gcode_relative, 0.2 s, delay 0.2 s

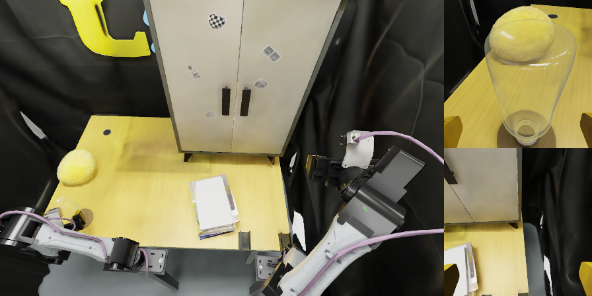R 188 -305 619, 83 -1 -56, -1 -100 0, 94. L 158 617 140, 86 36 -37, 38 -92 -1, 94. Camera -140 -31 1123, 57 2 -82, 5 -100 2

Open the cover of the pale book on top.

T2 G91 G1 X-2.7 Y-5.6 Z41.9 A-5.5 B-2.6 C2.6 S94.4
